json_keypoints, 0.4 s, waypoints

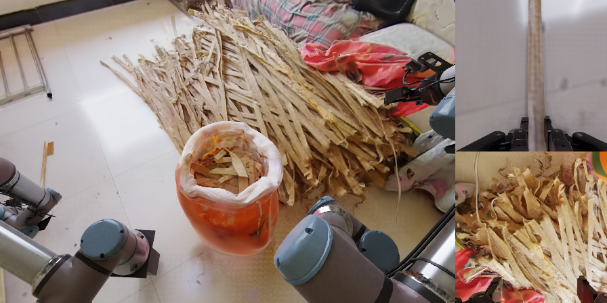R 379 -442 745, 51 1 -86, -4 100 -1, 88. L 189 988 16, 27 13 -96, 33 -94 -4, 21. Camera -150 50 1265, 53 0 -85, 5 -100 2
{"right": {"points": [318.0, -443.3, 848.0, 381.0, -496.1, 745.4, 376.9, -388.6, 743.9]}, "left": {"points": [156.7, 972.5, 130.2, 195.3, 968.7, 14.9, 181.9, 1007.3, 16.3]}}

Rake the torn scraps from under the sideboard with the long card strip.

{"left": {"points": [179.0, 960.1, 132.2, 211.1, 958.5, 16.2, 208.6, 978.4, 16.9]}}
